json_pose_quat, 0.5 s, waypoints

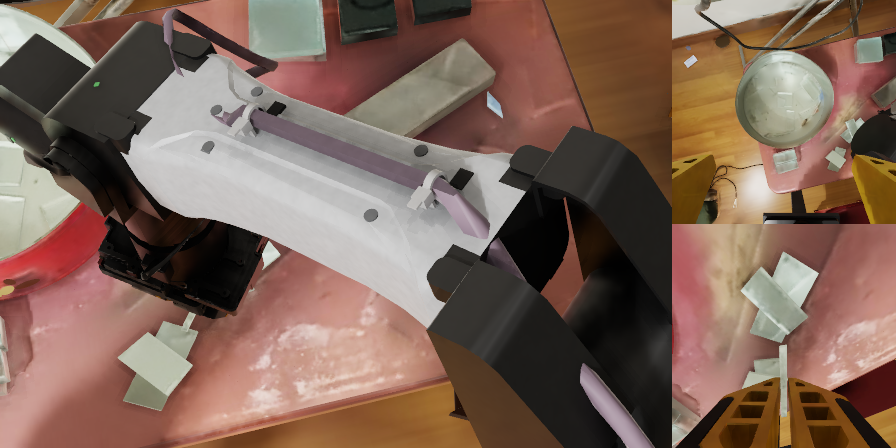R 232 92 66, 0 -1 -100, -38 -92 1, 4. L 274 271 308, 47 0 -88, 0 -100 0, 94. Camera 0 0 701, 40 -1 -91, 0 -100 1
{"right": {"position": [0.232, 0.092, 0.066], "rotation": [0.007, 0.981, -0.194, -0.001], "gripper": 0.004}, "left": {"position": [0.274, 0.271, 0.308], "rotation": [0.000, -0.970, 0.002, -0.242], "gripper": 0.094}}

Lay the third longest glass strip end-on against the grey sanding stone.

{"right": {"position": [0.319, -0.033, 0.084], "rotation": [-0.006, 0.991, 0.133, 0.009], "gripper": 0.000}}
